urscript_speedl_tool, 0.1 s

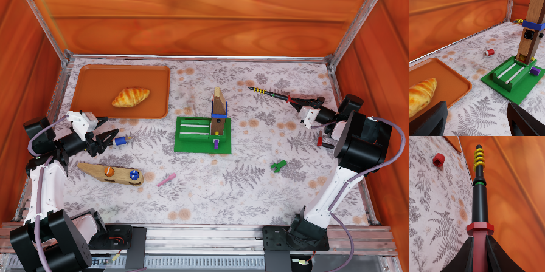R 346 841 601, -79 12 60, 24 -84 48, 13. L -262 745 434, 72 24 65, 67 2 -74, 51. Camera 957, 2 88 48, 100 -3 0

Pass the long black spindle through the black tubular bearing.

speedl(in_tool([0.143, -0.008, -0.050, -0.10, 0.12, -0.65]), a=5) # right
rq_move(255) # right
speedl(in_tool([0.000, 0.000, 0.000, 0.00, 0.00, 0.00]), a=5) # left
rq_move(110) # left
